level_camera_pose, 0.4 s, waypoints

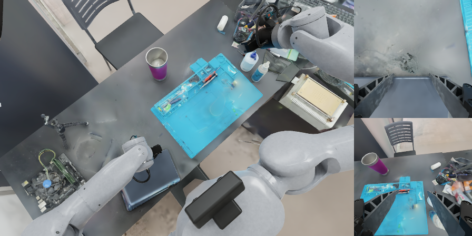R 253 682 475, -39 81 43, 80 7 59, 63. L -127 938 79, -3 100 7, 91 0 41, 78. Camera 953, 0 97 26, 100 0 0
R563671369461581543580507559063 L468734270497600507591500541078

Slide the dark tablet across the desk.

R563671369461582543580507560064 L469735265498600505592500540078
